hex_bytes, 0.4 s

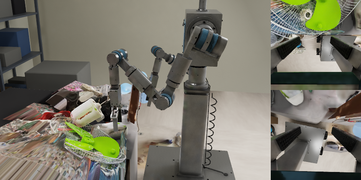R 84 776 1849, -21 98 -1, -5 0 100, 92. L -88 690 1338, 5 100 0, 13 0 99, 92. Camera 948, 0 34 94, 100 0 0

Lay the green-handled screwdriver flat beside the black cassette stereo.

BDC7BCAE288E8016A203480080080080080080002A
